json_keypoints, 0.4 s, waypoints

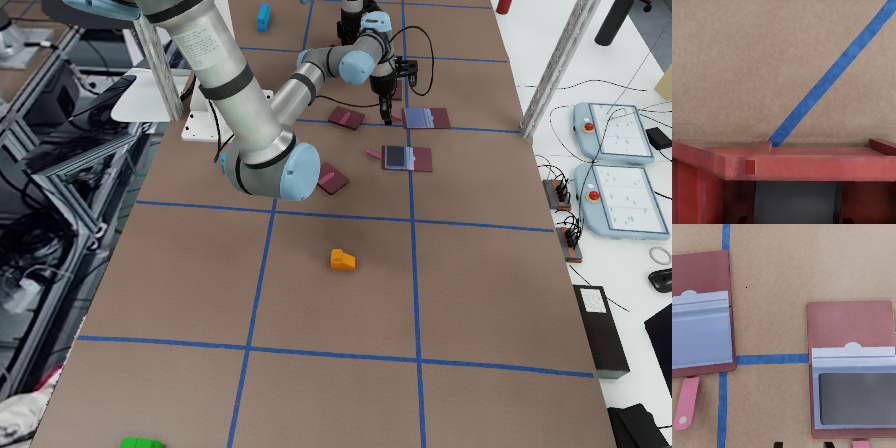R 520 -94 103, 21 -1 -98, -5 -100 0, 31. L 390 344 35, 0 -1 -100, 63 -78 1, 67. Camera 407 -1153 1001, -2 59 -81, 100 6 1
{"right": {"points": [495.1, -92.8, 220.2, 521.6, -68.6, 102.9, 519.0, -119.4, 102.9]}, "left": {"points": [389.4, 344.8, 154.7, 417.0, 310.4, 35.0, 362.8, 377.9, 34.4]}}

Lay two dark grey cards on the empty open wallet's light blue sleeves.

{"right": {"points": [494.8, -92.7, 220.4, 521.3, -68.1, 103.1, 518.7, -119.4, 103.0]}, "left": {"points": [388.5, 343.6, 153.3, 403.4, 325.1, 33.4, 374.4, 361.2, 33.2]}}
